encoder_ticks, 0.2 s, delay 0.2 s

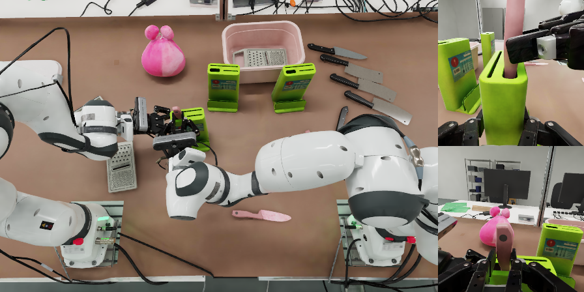R joints 70 40 14 -92 -97 103 127, 334 170 229, 96 11 -24, 13 -99 5, 24. L joints -14 9 -9 -154 -115 120 164, 348 180 133, 15 -93 -35, -99 -16 0, 49. Camera -45 29 1035, 32 1 -95, -1 -100 -1
2850,2504,2210,1002,947,3217,3490,24,1885,2152,1941,296,734,3419,3918,49

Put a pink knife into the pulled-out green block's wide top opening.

2851,2504,2208,1003,948,3217,3490,34,1885,2152,1941,296,734,3418,3918,9
